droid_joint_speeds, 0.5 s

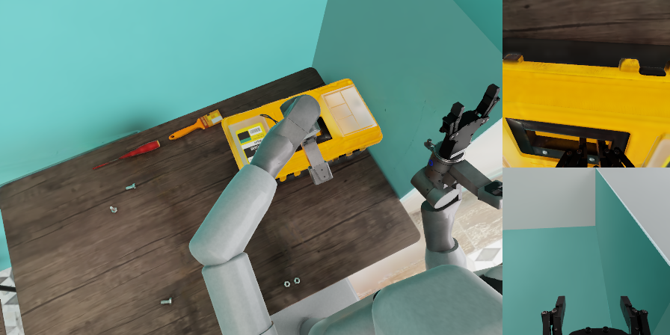R joints -3 12 10 -134 14 -33 0, 305 -286 591, 29 2 96, 5 -100 0, 70. L joints -103 -4 107 -53 0 -34 -63, 528 -106 203, 23 -17 -96, 5 98 -17, 12. Camera 153 210 1118, 35 -16 -92, -42 -91 0

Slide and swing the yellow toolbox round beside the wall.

[0.00, 0.00, 0.00, 0.00, 0.00, 0.00, 0.00, 0.00, -0.05, 0.10, -0.02, -0.14, -0.27, -0.03, -0.27, 0.26]
